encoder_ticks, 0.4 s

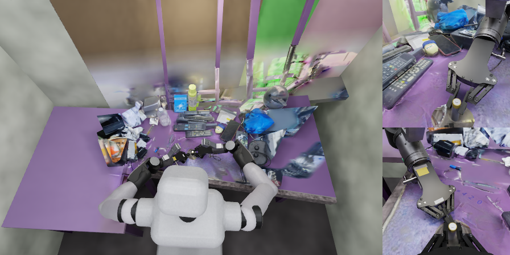R joints 38 32 -61 -63 29 -9 56, 433 -2 42, 2 89 -45, 100 -1 2, 13. L joints -10 36 44 -89 -24 9 -22, 430 31 11, 48 -73 -48, -84 -55 0, 0. Camera -127 -18 1342, 50 3 -87, 5 -100 0
2480,2415,1357,1334,2376,1946,2685,13,1937,2460,2547,1040,1777,2145,1799,0

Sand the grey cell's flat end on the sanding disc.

2445,2460,1353,1263,2375,1963,2667,0,1937,2460,2547,1040,1777,2145,1799,0
